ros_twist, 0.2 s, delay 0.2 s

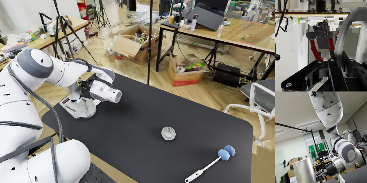R 476 524 180, -2 99 -16, -100 -2 0, 12. Camera 41 -272 901, 58 42 -70, 59 -81 0

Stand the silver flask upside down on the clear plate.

twist: {linear: {x: 0.000, y: -0.002, z: -0.090}, angular: {x: 0.00, y: 0.00, z: 0.00}}
gripper: {position: 0.000}
